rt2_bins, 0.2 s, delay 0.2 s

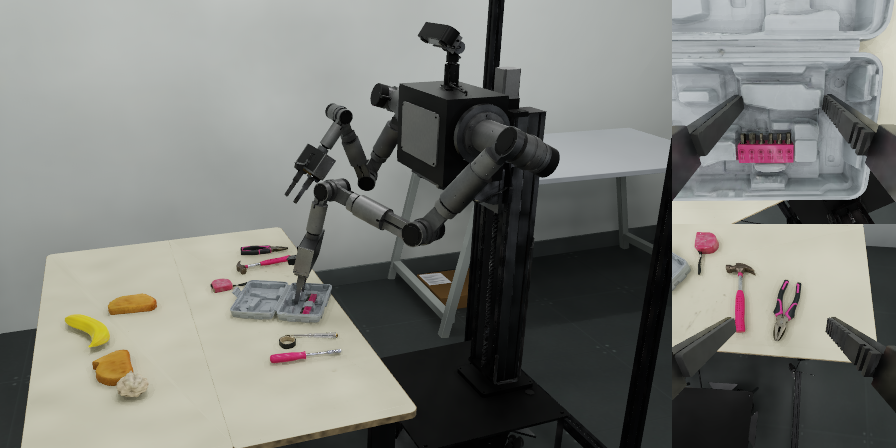R 340 -398 183, 61 4 -79, 6 -100 0, 75. L 438 -8 26, 19 -11 -98, -49 -87 1, 66. Camera 939 1679 872, -32 -88 -34, -94 34 0

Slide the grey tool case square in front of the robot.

0 128 128 128 128 128 128 45 124 121 128 128 128 152 105
